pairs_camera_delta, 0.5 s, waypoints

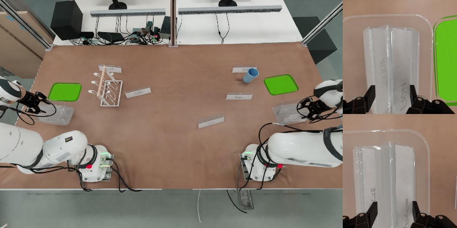R 879 -4 898, 0 35 94, 14 93 -34, 60. L -852 -43 902, 1 37 93, 13 -92 37, 60. Camera 936, -1 -35 -94

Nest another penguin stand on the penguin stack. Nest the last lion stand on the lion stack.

R: position x=+6 y=-2 z=+1 rotation rx=-0.3 ry=+0.1 rz=-0.5 grip=-40 | L: position x=-6 y=-4 z=+27 rotation rx=+1.1 ry=+0.3 rz=+0.3 grip=-41
